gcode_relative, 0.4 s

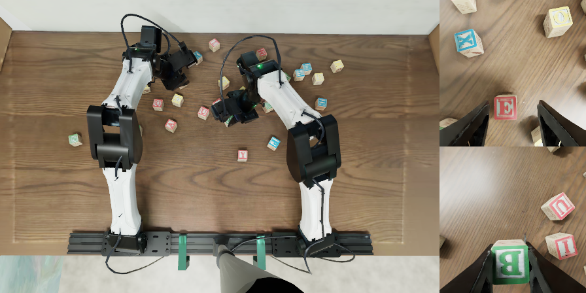R 378 -20 74, -17 45 -88, 89 45 6, 30. L 536 134 71, 31 -44 -84, -86 -51 -5, 49. Camera 29 18 909, 30 -1 -95, 1 -100 1

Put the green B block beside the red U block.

T1 G91 G1 X-0.7 Y0.5 Z-9.6 A-0.3 B0.8 C0.2 S18.0
T2 G91 G1 X1.2 Y0.6 Z-9.7 A0.4 B0.8 C0.4 S50.2
